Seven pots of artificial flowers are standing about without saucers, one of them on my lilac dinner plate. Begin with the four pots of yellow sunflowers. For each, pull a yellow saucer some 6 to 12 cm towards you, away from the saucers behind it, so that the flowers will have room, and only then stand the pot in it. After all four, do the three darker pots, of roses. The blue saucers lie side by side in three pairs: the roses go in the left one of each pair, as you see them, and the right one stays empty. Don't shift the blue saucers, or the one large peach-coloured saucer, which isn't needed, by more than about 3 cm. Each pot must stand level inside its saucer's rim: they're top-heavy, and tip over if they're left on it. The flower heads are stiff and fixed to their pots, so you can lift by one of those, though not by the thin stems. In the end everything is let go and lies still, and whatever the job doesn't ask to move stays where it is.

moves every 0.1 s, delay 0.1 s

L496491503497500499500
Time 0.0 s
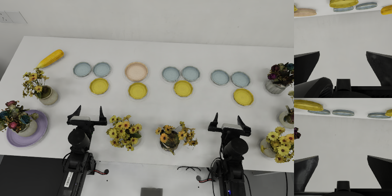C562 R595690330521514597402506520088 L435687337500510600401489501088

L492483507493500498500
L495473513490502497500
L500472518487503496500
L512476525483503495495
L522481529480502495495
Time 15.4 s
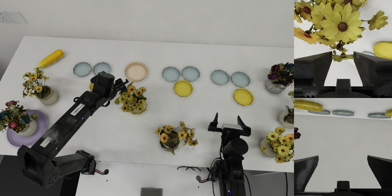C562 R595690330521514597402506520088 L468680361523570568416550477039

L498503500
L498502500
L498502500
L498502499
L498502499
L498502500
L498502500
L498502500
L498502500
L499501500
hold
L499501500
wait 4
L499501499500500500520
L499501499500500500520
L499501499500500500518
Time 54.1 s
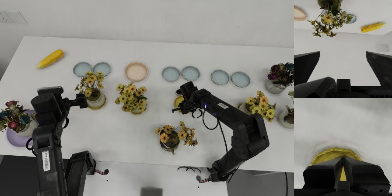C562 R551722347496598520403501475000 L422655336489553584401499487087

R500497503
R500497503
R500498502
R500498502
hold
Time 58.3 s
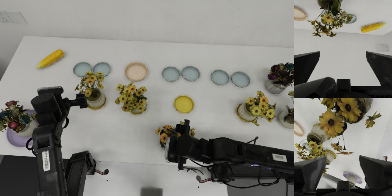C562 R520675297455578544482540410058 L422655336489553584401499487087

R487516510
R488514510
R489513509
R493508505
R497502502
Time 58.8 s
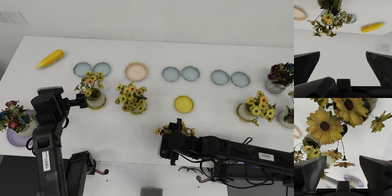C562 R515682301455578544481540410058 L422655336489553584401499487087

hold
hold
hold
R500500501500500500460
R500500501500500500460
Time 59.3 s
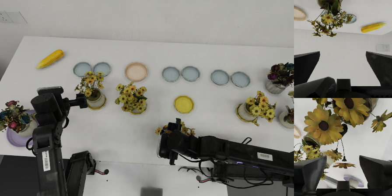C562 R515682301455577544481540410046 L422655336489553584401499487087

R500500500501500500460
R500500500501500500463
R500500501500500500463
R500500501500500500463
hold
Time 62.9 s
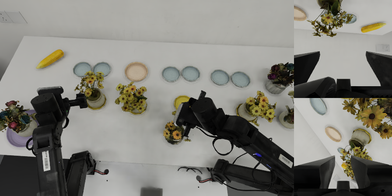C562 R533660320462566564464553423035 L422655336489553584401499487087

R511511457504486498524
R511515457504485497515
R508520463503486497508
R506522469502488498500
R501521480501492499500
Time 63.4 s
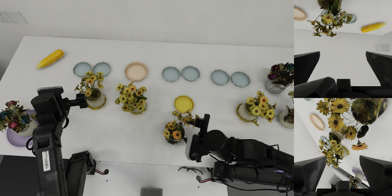C562 R535667300448565555487558420059 L422655336489553584401499487087

R497519488501494499500
R497510496
R498502500
R499498501
hold
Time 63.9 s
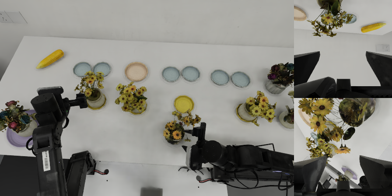C562 R534672297446566552493558419059 L422655336489553584401499487087

R501499501
R501499502
hold
hold
hold
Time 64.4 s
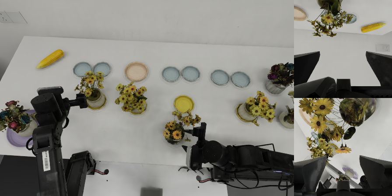C562 R534672297446565553492559419059 L422655336489553584401499487087

hold
R495505505
R489511510501501501500
R485514511
R483514511
R484512509
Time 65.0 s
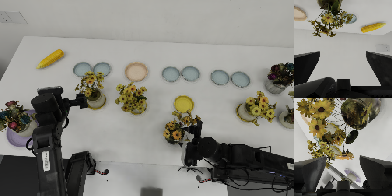C562 R531677302447564555489560421059 L422655336489553584401499487087

R486511508
R491505504
R495501500
R497500498
R498501498
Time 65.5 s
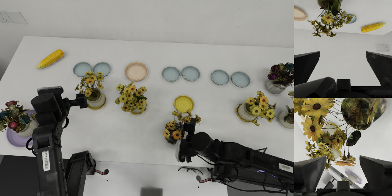C562 R528680304447564555490560421059 L422655336489553584401499487087

R498500499
R499500499
hold
hold
hold
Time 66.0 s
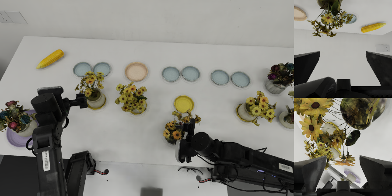C562 R527680304446564554491560420059 L422655336489553584401499487087

R500500500500500500460
R500500500500500500460
R500500500500500500460
R500500500500500500466
R500500500500500500466
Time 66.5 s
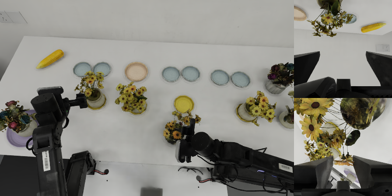C562 R527680304446564554491560420034 L422655336489553584401499487087

R500500500500500500466
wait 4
R500489500
R500478500
R502472506501503500490
R503473512501505501490
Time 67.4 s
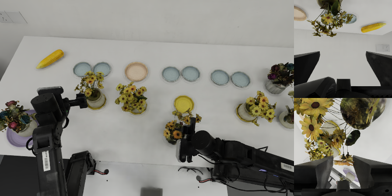C562 R527674304446565553491559419034 L422655336489553584401499487087

R508479524501509500490
R510482532501510500490
R512485543502513500490
R513486551502514500490
R514489558502512501490
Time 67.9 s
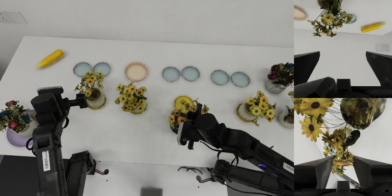C562 R534668320459567562477558422034 L422655336489553584401499487087

R514490561503510502490
R512496556503504501490
R510499551503500501490
R506505538503497501490
R503509529504496502490
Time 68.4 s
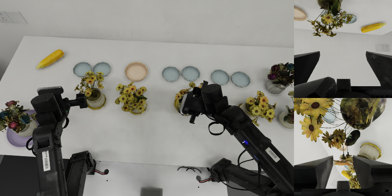C562 R542670344465568565469557424034 L422655336489553584401499487087

R500504516503496502490
R498499508503498501490
R497494503503499501490
R498494503503499501490
R499495503
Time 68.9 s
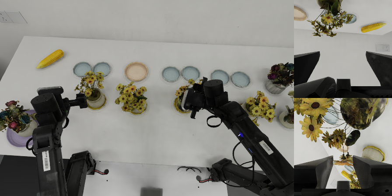C562 R543672347463567564471557423034 L422655336489553584401499487087

R498495503
R498496502
R499497501
hold
hold
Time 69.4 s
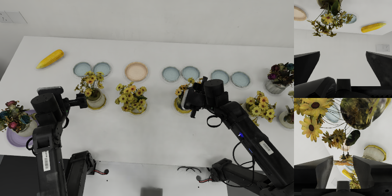C562 R543671348462565565471559424034 L422655336489553584401499487087

hold
R501506501501500500490
R502512502503500500490
R502516502
R501515501
R500514501
R500515501
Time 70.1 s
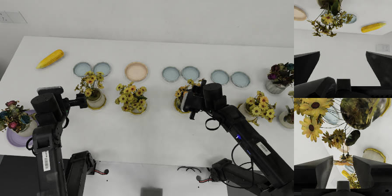C562 R543677348462564567471561426034 L422655336489553584401499487087

R500510501
R501503501
hold
R501502500
R500502500
R500502500
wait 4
R501501499499500500526
R501501499499500500526
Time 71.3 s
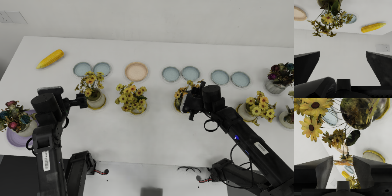C562 R543679349462563568471561426036 L422655336489553584401499487087

R500501499499500500523
R500503498498500499505
R500503498
R501503498
R501502498
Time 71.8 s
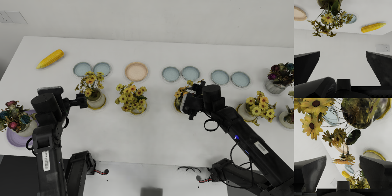C562 R543679349462564567471561426059 L422655336489553584401499487087

R506493491
R511485484
R516478477500502501500
R519477474500503501500
R528478478500509503500
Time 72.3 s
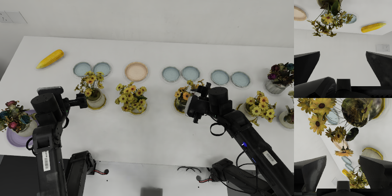C562 R547671341462562568470562427059 L422655336489553584401499487087

R537480484500515504500
R546483490500522506500
R551485493501525508500
R552488496502527509500
R549489497502526509500
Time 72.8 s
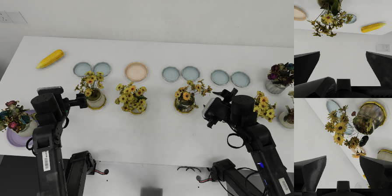C562 R569661335481556580442559445059 L422655336489553584401499487087

R547492498502526509500
R546493499503526509500
R545494499504526510500
R544495500504526509500
R543495501505526509500
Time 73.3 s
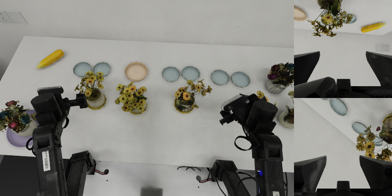C562 R591658334508551585417551477059 L422655336489553584401499487087

R543495501506527509500
R544497500506527509500
R544497500506527508500
R544499500505527508500
R544499500506528508500
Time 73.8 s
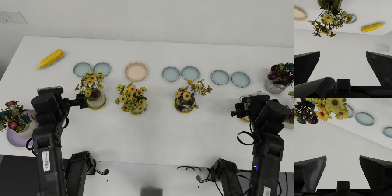C562 R612657333537548580410540518059 L422655336489553584401499487087

R545500500506528508500
R545500500507528508500
R545502499507528508500
R545501498508528507500
R547502498508528506500
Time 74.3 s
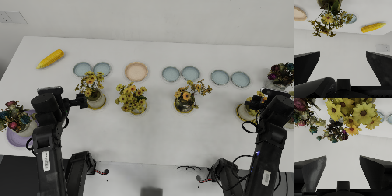C562 R632660331561549562422525557059 L422655336489553584401499487087

R547502498507528506500
R548504497507528506500
R549506496508528506500
R550510496508528506500
R551511497508528506500
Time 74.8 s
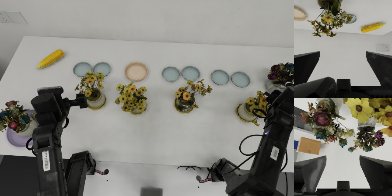C562 R655665329577552537451512586059 L422655336489553584401499487087

R552515497507527505500
R553518496507526505500
R546518497505522504500
R539517498504518503500
R522509499503511501500
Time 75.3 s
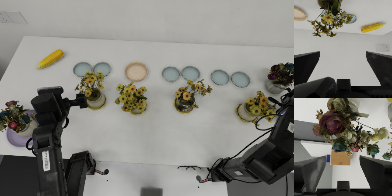C562 R676674327581558513484501599059 L422655336489553584401499487087

R509503498501506499500
R503497498500502498500
R502498498
R502498498
R502499498
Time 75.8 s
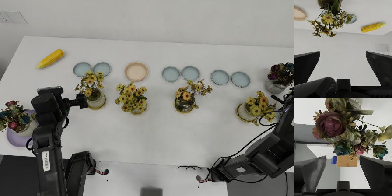C562 R678675327581557511488499599059 L422655336489553584401499487087

R502499498
hold
hold
hold
hold
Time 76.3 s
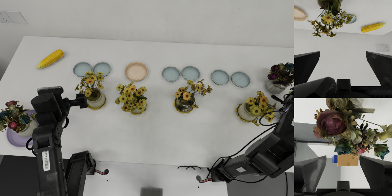C562 R679675327582557510488500599059 L422655336489553584401499487087

R511508502
R523516504
R527519506
R525516508
R515507507
R505502504
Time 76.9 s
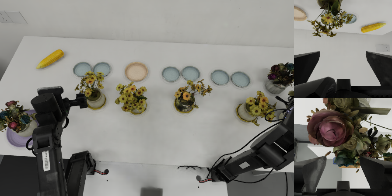C562 R689682327582557508490501599059 L422655336489553584401499487087

R500500503
R500500503
R499500502
R499500502
hold
hold
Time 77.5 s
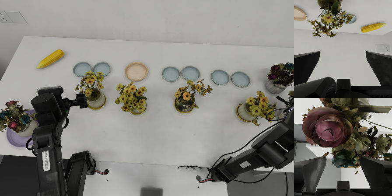C562 R689682328582557509489500599059 L422655336489553584401499487087

hold
hold
R500500501500500500460
R500500500500500500460
R500500500500500500460
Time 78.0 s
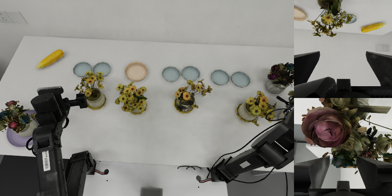C562 R689682328582557510488500599043 L422655336489553584401499487087

R500501500500501500460
R500500500500501500460
R500500500500500500460
hold
hold
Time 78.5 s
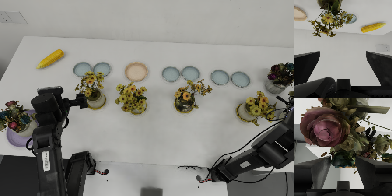C562 R689682328582557510488500599043 L422655336489553584401499487087

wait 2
R500489500
R500477500
R499463504501497499490
R498453508502494498490
R489446520502487498490
R482443529501482498490
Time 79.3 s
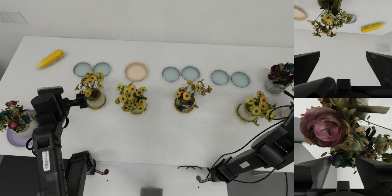C562 R688668331580558516481500598043 L422655336489553584401499487087

R473446539501478498490
R469449542501476499490
R463458544500475499490
R459464545500474499490
R453474546500474499490
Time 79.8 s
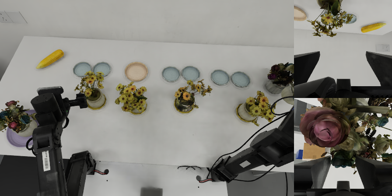C562 R674646352569557544446499584043 L422655336489553584401499487087

R450480545500475499490
R446491544501476499490
R445498542501476499490
R444506540502477499490
R445510539503479499490
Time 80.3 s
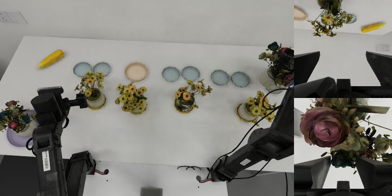C562 R649646374546560566418500558043 L422655336489553584401499487087

R447516537504481499490
R448516537505482498490
R450519536505484498490
R452520537506485498490
R458523534505488499490
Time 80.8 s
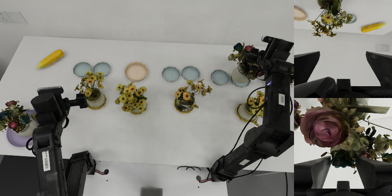C562 R624660391526560575406499533043 L422655336489553584401499487087

R463524531505490499490
R474520524505493499490
R483518519505494499490
R493506512505497499490
R497495508505499499490
